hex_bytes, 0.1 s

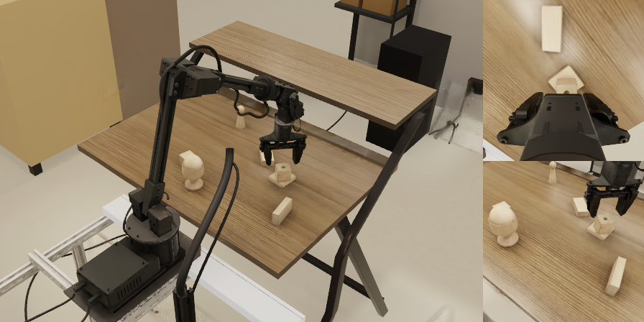R 88 726 985, -2 100 1, 99 1 12, 51. Camera 792, 0 60 80, 100 0 0

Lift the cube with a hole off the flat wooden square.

8007FB8118077FC801000
